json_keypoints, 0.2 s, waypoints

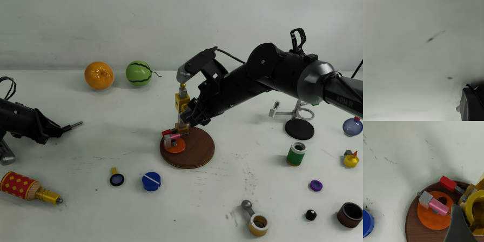R 506 -2 108, 38 54 -75, 82 -57 0, 30. L 545 317 16, 43 -48 -76, 75 66 0, 13. Camera 18 28 527, 74 -2 -67, -1 -100 1
{"right": {"points": [460.2, -66.6, 197.9, 485.1, 12.3, 107.5, 525.9, -16.2, 107.5]}, "left": {"points": [494.0, 374.6, 107.7, 557.5, 327.2, 16.0, 532.9, 305.8, 16.0]}}

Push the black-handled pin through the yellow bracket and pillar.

{"right": {"points": [460.4, -66.7, 198.0, 497.3, 3.8, 107.5, 513.7, -7.7, 107.5]}, "left": {"points": [493.9, 373.8, 115.3, 552.0, 322.1, 23.3, 536.8, 309.1, 23.3]}}
